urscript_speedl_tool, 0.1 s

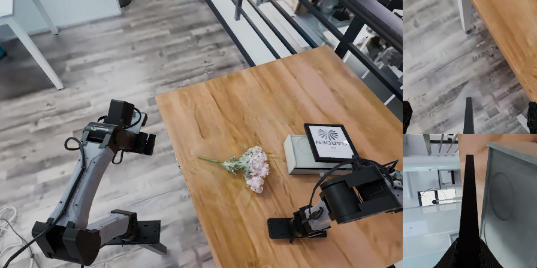R 528 796 358, -11 31 94, 2 95 -31, 14. L -226 731 394, 8 91 40, 98 -1 -19, 94. Camera 952, -2 86 51, 100 2 0

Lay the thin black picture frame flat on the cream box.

speedl(in_tool([0.000, 0.054, -0.002, -0.03, -0.01, -0.04]), a=5) # right
rq_move(255) # right
speedl(in_tool([0.000, 0.000, 0.000, 0.00, 0.00, 0.00]), a=5) # left
rq_move(0) # left
